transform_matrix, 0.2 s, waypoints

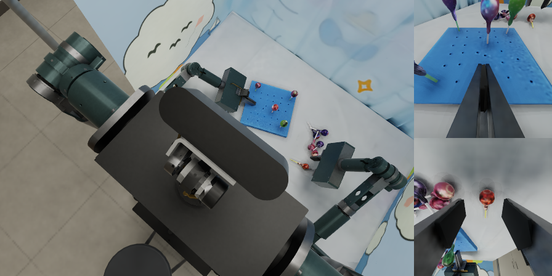R 344 -242 55, -4 26 -97, -98 -20 -1, 45. L 405 86 31, 33 -78 -53, -92 -39 0, 0. Camera -12 -26 1006, 18 16 -97, 65 -76 0
right matrix: 0.197 -0.980 -0.040 0.344 -0.945 -0.200 0.257 -0.242 -0.260 -0.013 -0.966 0.055; gripper: 0.045
left matrix: 0.212 -0.919 0.333 0.405 -0.485 -0.395 -0.780 0.086 0.848 0.004 -0.529 0.031; gripper: 0.000

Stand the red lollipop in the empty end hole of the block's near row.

right matrix: 0.191 -0.981 -0.045 0.340 -0.943 -0.196 0.268 -0.237 -0.272 -0.009 -0.962 0.028; gripper: 0.046
left matrix: 0.212 -0.919 0.333 0.405 -0.485 -0.395 -0.780 0.086 0.848 0.004 -0.530 0.031
